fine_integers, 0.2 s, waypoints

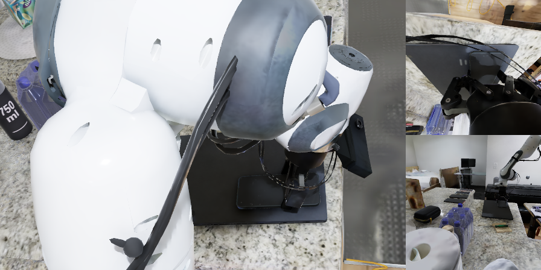R 429 -134 28, 3 37 -93, -100 6 0, 79. Camera -144 -184 789, 69 21 -69, 6 -97 -24
42903,-13362,2811,-19430,20666,3744,7944

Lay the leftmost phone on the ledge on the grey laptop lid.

43063,-13292,2806,-19400,20660,3866,8780
